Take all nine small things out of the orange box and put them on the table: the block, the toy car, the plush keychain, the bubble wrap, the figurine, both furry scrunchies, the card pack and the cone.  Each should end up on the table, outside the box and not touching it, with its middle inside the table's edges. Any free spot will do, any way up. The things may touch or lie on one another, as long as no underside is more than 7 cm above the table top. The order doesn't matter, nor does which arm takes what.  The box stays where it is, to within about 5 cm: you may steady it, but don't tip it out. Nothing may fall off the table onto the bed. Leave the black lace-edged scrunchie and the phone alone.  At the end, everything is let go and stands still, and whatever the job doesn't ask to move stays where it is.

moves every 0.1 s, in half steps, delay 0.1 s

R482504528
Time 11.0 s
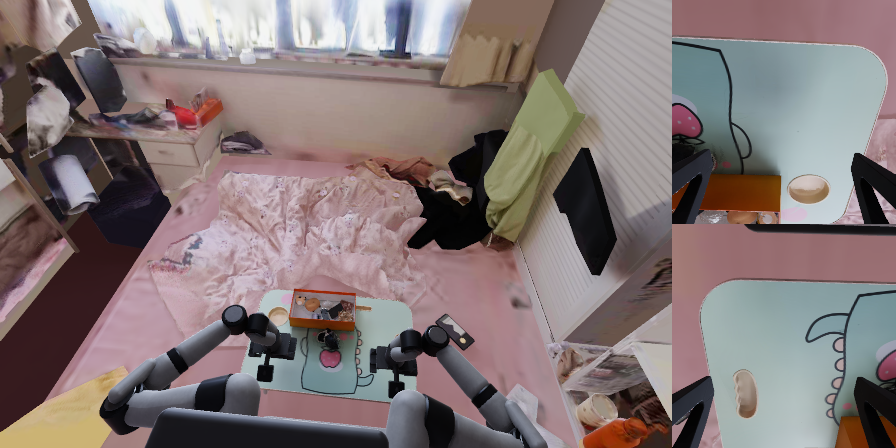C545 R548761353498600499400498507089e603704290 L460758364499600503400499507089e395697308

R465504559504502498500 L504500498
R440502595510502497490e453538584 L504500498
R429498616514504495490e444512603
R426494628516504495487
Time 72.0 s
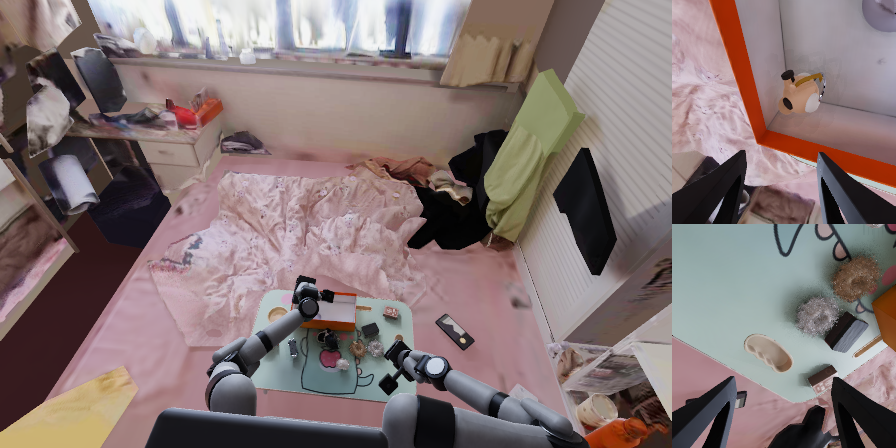C545 R555766365486591540427464558060e602668285 L472773431474587541483538409045e436720337

hold
L498522504
L499546508
L504560506
L512564501
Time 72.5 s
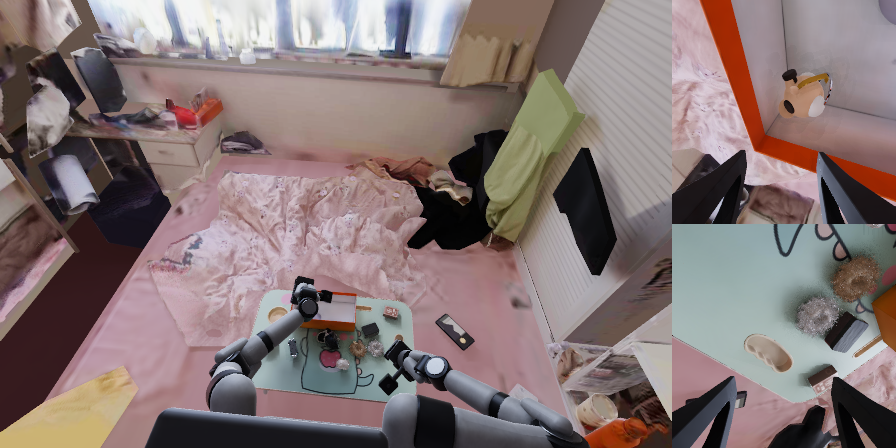C545 R555766365486591540427464558060e602668285 L470778432472587542484539409045e438721337

L512552499
L508540501
L508530503
L508526501
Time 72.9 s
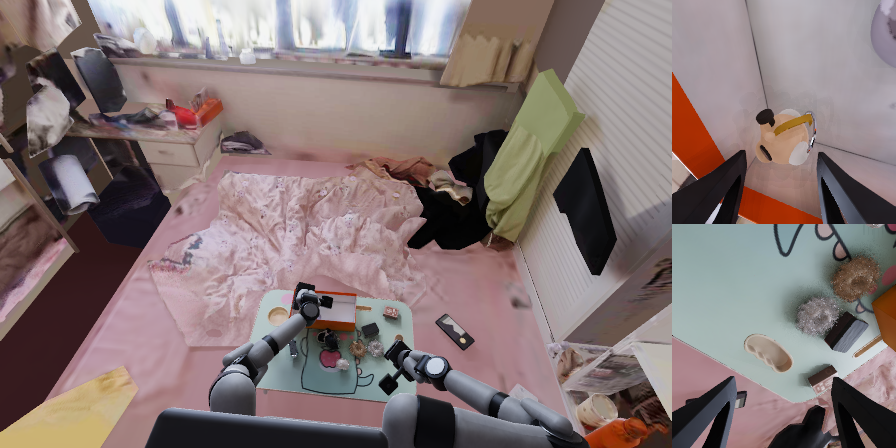C545 R555766365486591540427464558060e602668285 L470788433473587541484538409045e443724336

L508520499
L508516499
L506508500500502500495
L506506500500502500495
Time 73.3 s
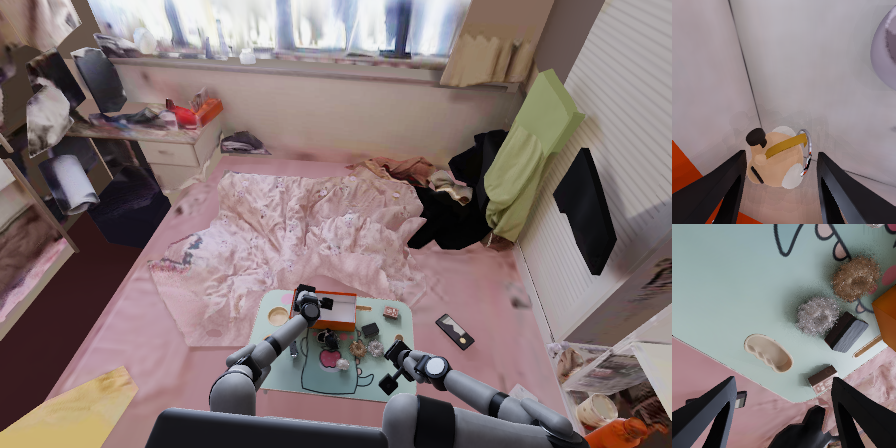C545 R555766365486591540427464558060e602668285 L471791433473587541484538409044e445725337

L504506498500502500490
L504506496498502500490
L504508496498502500490
L504506496498502500495
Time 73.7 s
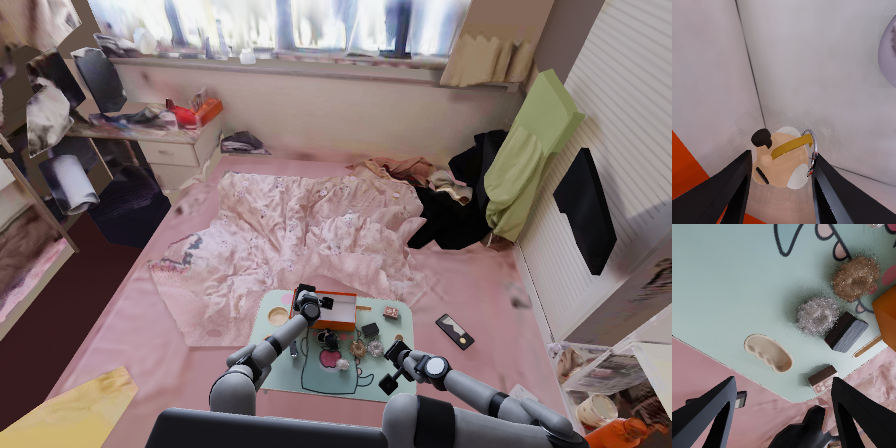C545 R555766365486591540427464558060e602668285 L471791434473587542484539409038e445725337

L503506494498502500495
L504506496498500500495
L502506496498500500505
L502506496
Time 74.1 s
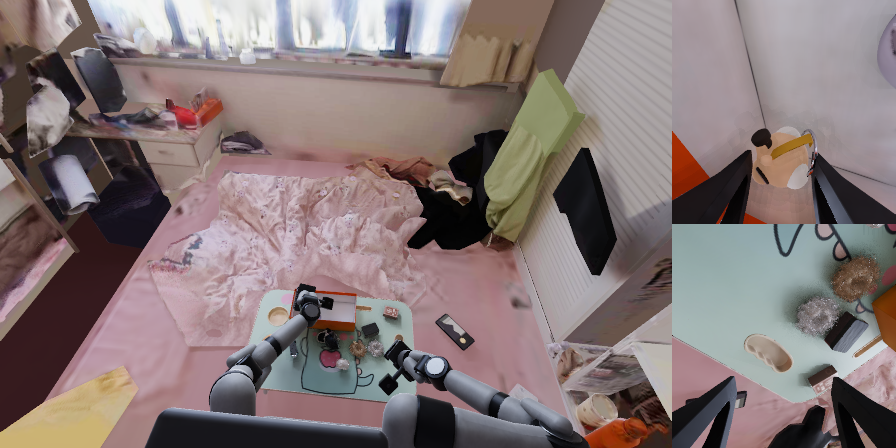C545 R555766365486591540427464558060e602668285 L471791434473587542484539409038e445725337

L500504496
L500504496
L500504498
hold
L500504498
L500486496
L504468496
L505432492
L505398494
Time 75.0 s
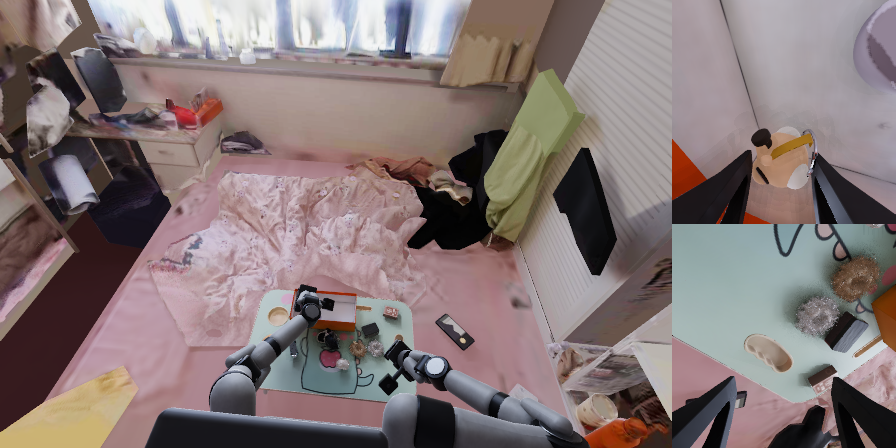C545 R555766365486591540427464558060e602668285 L472789431473588539483535408038e443724336

L497388488508498499500
L488402475508498499500
L465446439
L447478412
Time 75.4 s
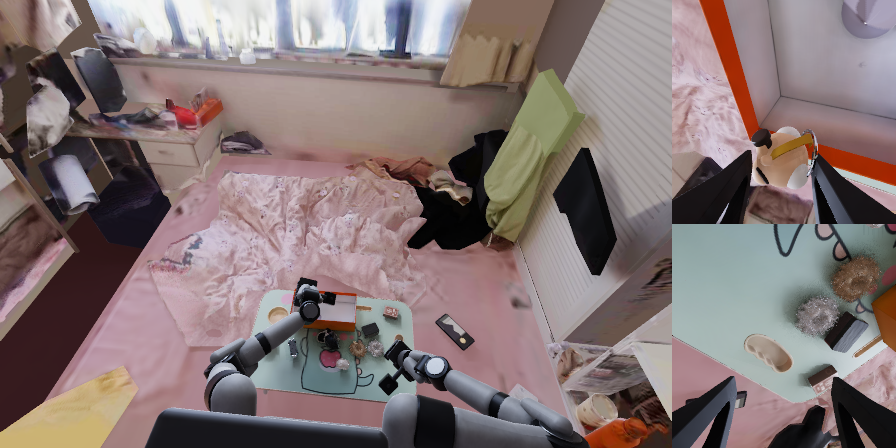C545 R555766365486591540427464558060e602668285 L473771425475587541483538409038e432719335

L433500393
L426504386e405458444
L428498385e411448443
L429494391
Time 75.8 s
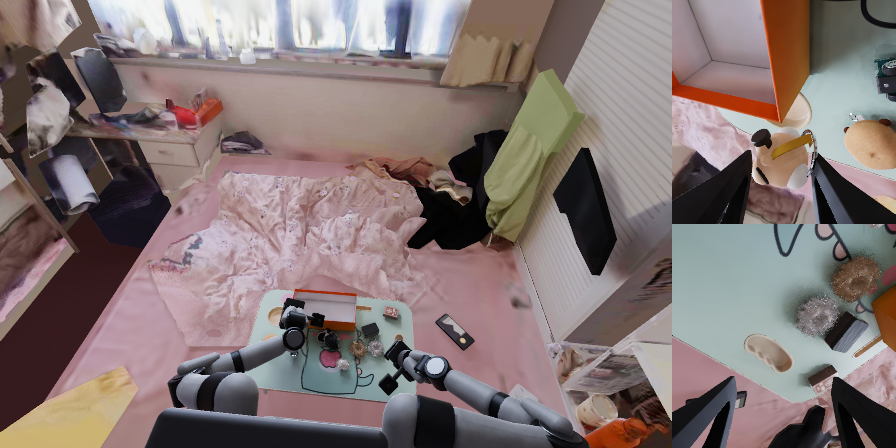C545 R555766365486591540427464558060e602668285 L462772402474588540483537409038e415714324

L433492397
L435498395
L449522416
L459540445
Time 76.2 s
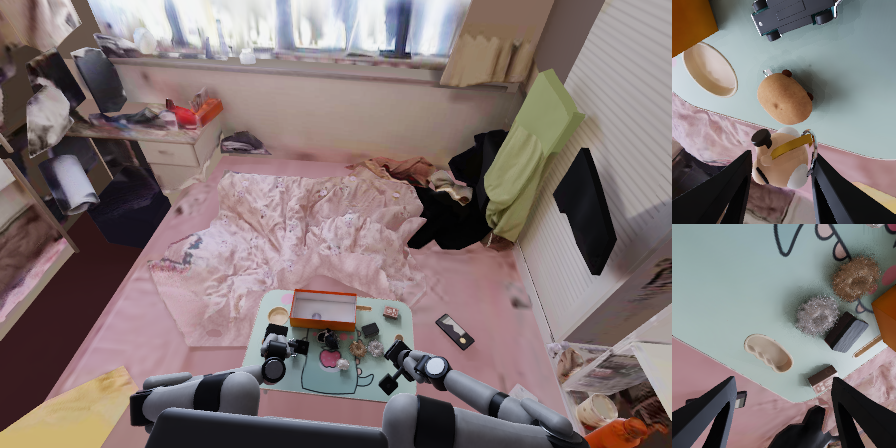C545 R555766365486591540427464558060e602668285 L452772382474588541483537409038e402706312

L482560473e499514486
L493566493e510528497
L498550506
L503534508
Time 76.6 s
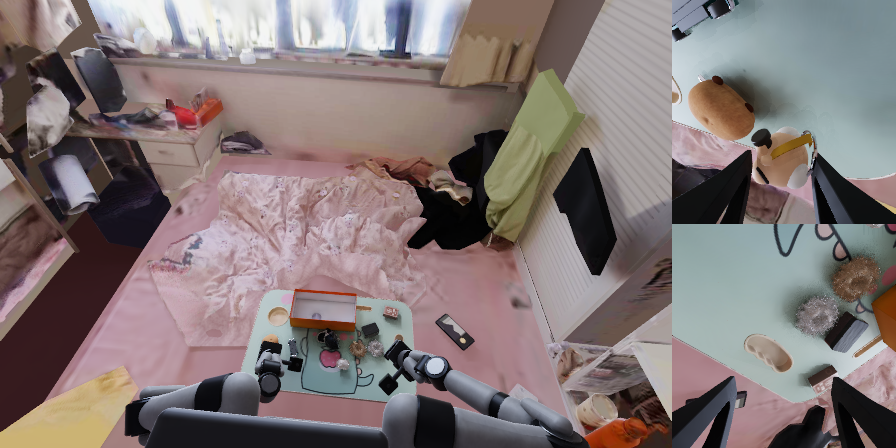C545 R555766365486591540427464558060e602668285 L447786373473587540483537409038e401709307

L503524508
L503518508
L503504508502500500514
L501498508502502500514
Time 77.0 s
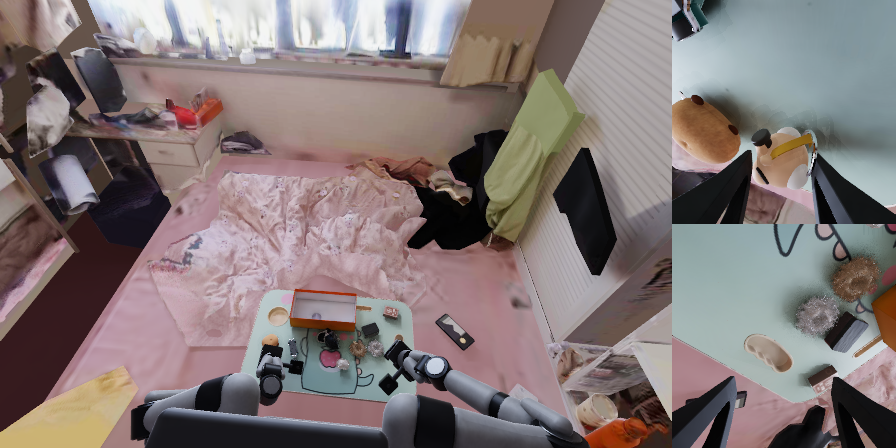C545 R555766365486591540427464558060e602668285 L447791374473587541483537409039e402713307

L500496506502502500510
L500494506
L501492508
L501492508
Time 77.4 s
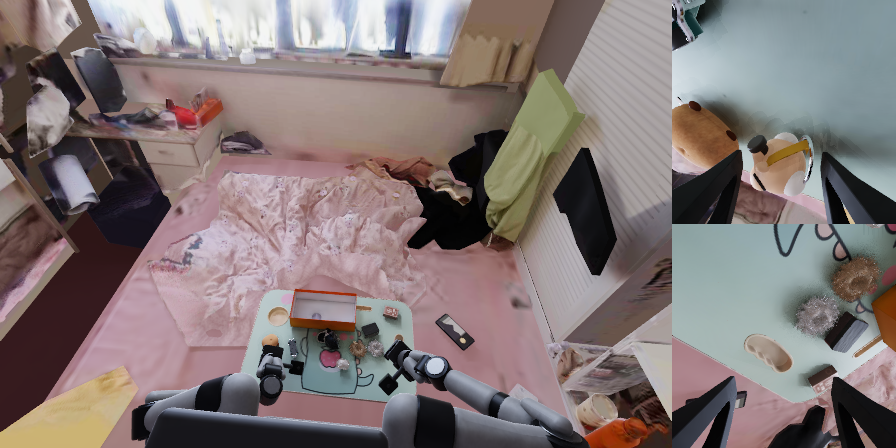C545 R555766365486591540427464558060e602668285 L447792374474588540483537409050e403714307

L500492506
L498496504
hold
hold
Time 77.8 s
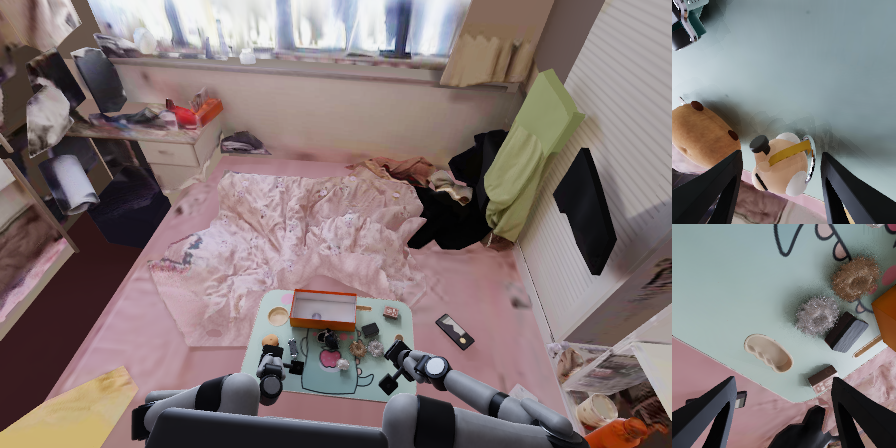C545 R555766365486591540427464558060e602668285 L447792374474587541483537409050e402713307

hold
L497468488
L494438476
L500414476498510502500
L499408482496520504500
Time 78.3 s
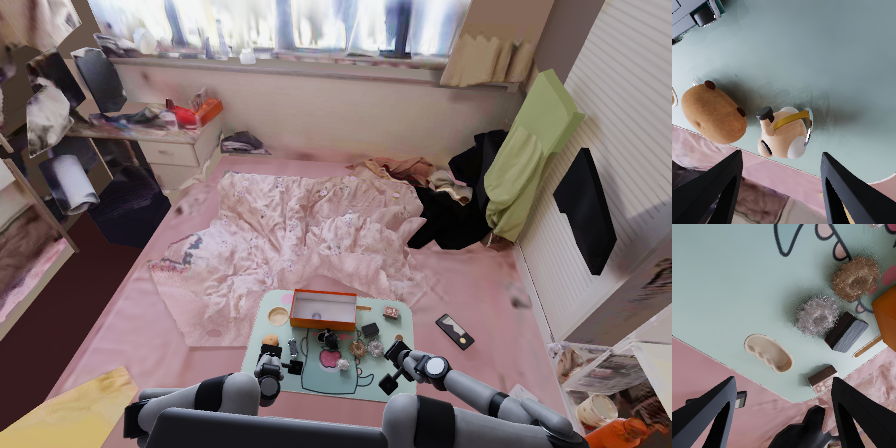C545 R555766365486591540427464558060e602668285 L447784371475588541482537409050e400707307

L513422511493530507500
L527444534491536509500e498432522
L547472562487550511500e511456537
L560480593487564513500
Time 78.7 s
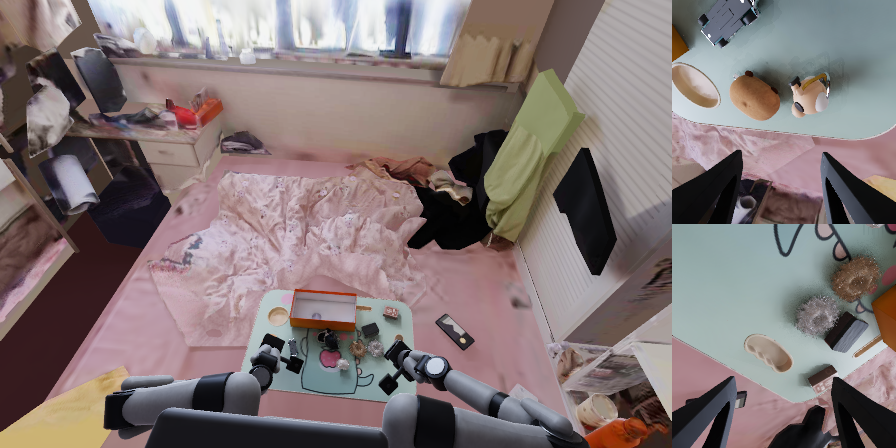C545 R555766365486591540427464558060e602668285 L452771374481589540459530414050e397693308

L567484603485570511500
L568492593481574512500
L566494591481574514500
L568494591481574514500
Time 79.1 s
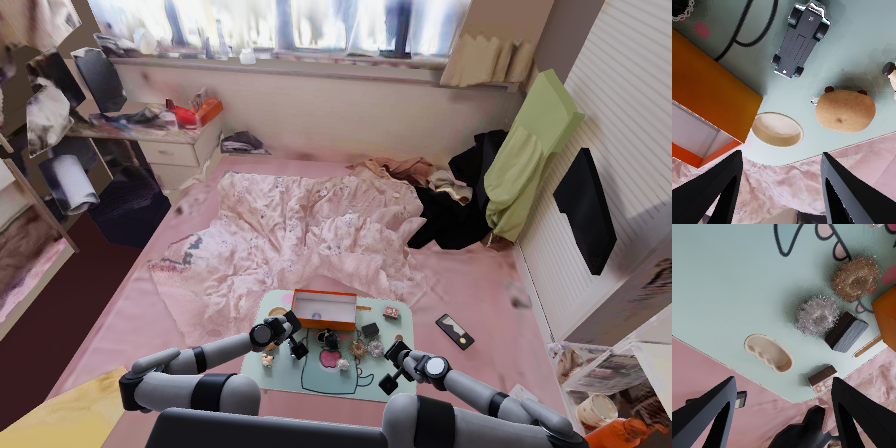C545 R555766365486591540427464558060e602668285 L464769394493593535418515444050e403692320

L578492598483572513500
L585492603483572511500
L583500588487558509500
L578508572492542505500
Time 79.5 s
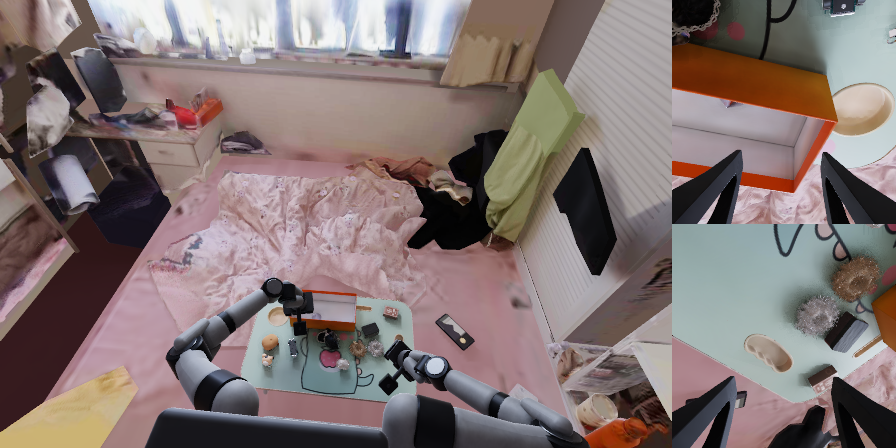C545 R555766365486591540427464558060e602668285 L475770414498597523401501489050e421697337

L557522537496526502500
L539530513496514500500
L518528503498506500500
L506526498
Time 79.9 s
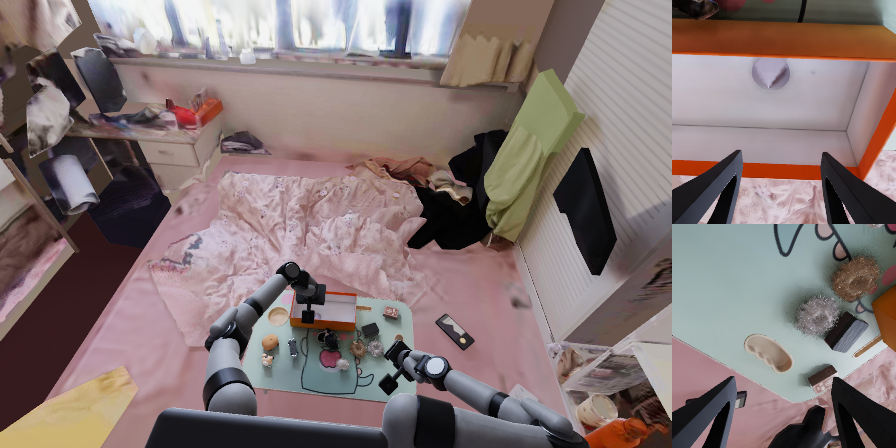C545 R555766365486591540427464558060e602668285 L485773422501598521400500506050e438699346

L502516496
L502510498
L500506500
L500506498
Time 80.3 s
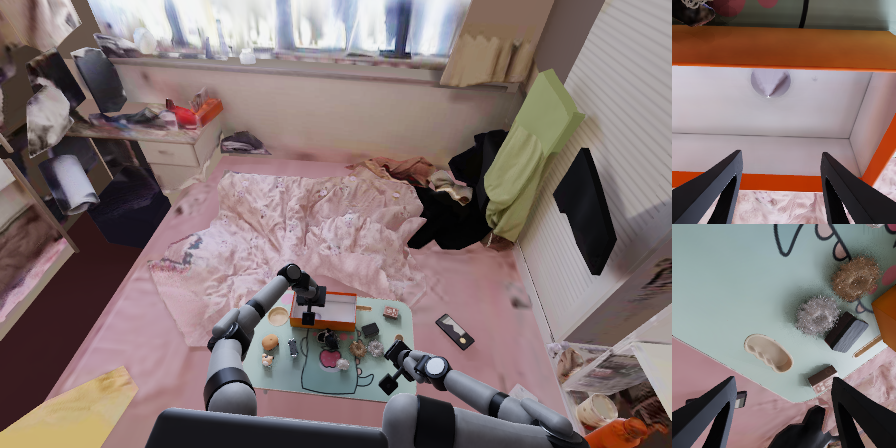C545 R555766365486591540427464558060e602668285 L485775422501598521400500506050e440700346

L500504498
L500504498
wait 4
L508522501
L518544503502500500500
L520566494
L513570493
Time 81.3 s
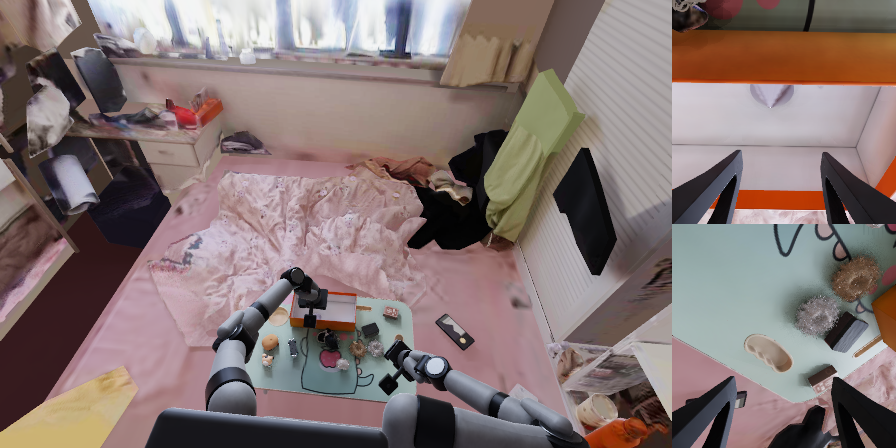C545 R555766365486591540427464558060e602668285 L487781422500598522400498507050e442703346

L506558498
L508544499
L510528501
L508522499
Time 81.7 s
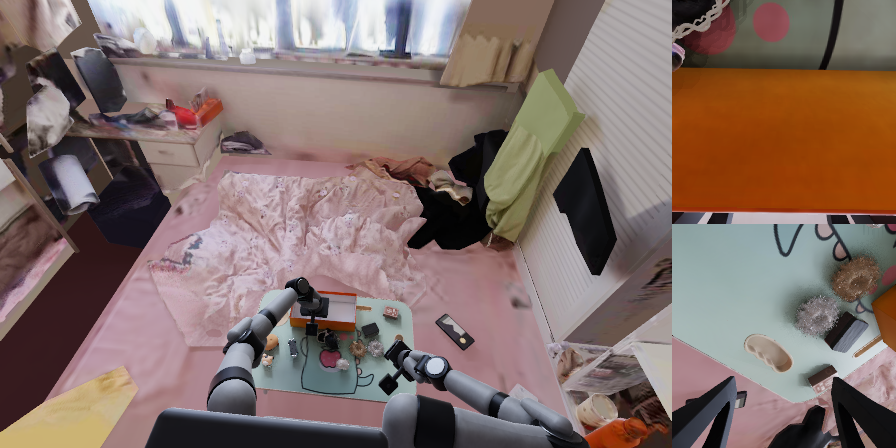C545 R555766365486591540427464558060e602668285 L488793421500598521400498507050e447707346

L504518500
L502516500
L502512500
L500512496
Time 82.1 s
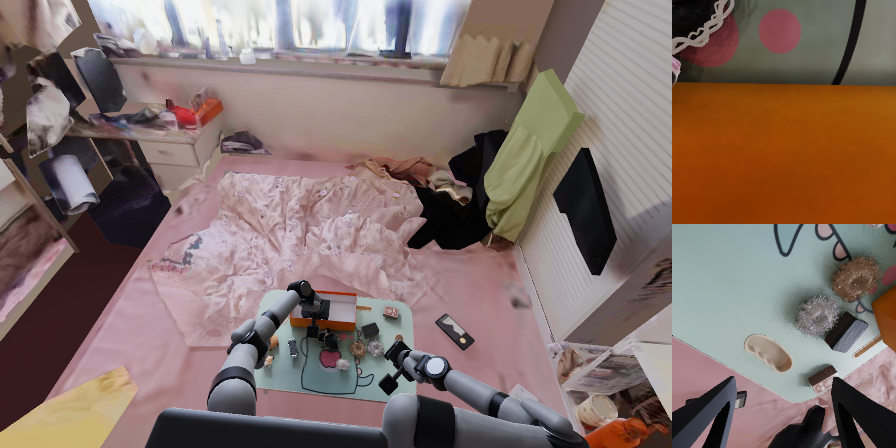C545 R555766365486591540427464558060e602668285 L489795421500598522400499507050e450708346

L500512494500500500495
L498510494500498500495
L498510494500500500490
L494510495498498500490
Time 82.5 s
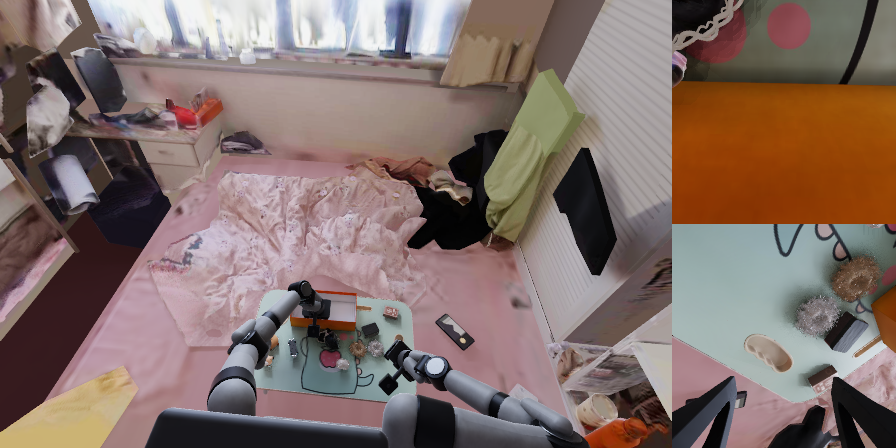C545 R555766365486591540427464558060e602668285 L490795421501597523400499507044e450709346

L496508494498498500490
L494508495498498500490
L494508495498498500495
L494508497498500500495
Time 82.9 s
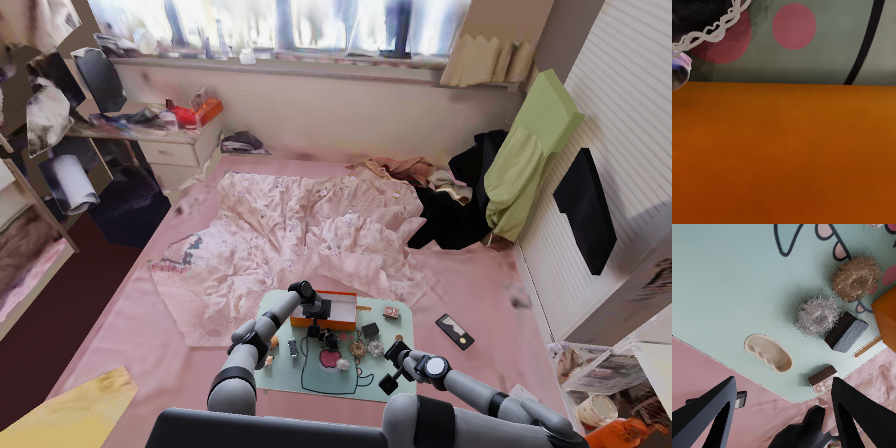C545 R555766365486591540427464558060e602668285 L490795421501597523400500507037e450709346

L494508497498500500495
L494508495498498500505
L494508495
L494508495
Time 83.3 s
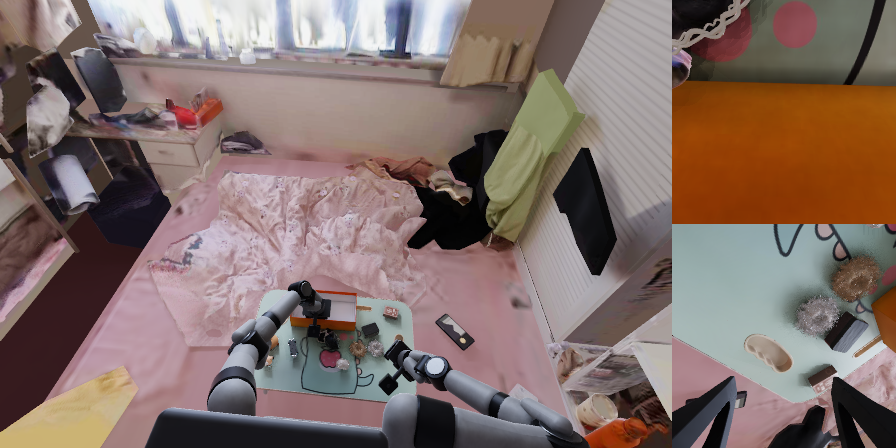C545 R555766365486591540427464558060e602668285 L490795421502597523400500507037e449709346

L494508495
L494508495
L494508495
L494508495
L496488498
L498466502500500500500
L493434507
L495406510
L492400499
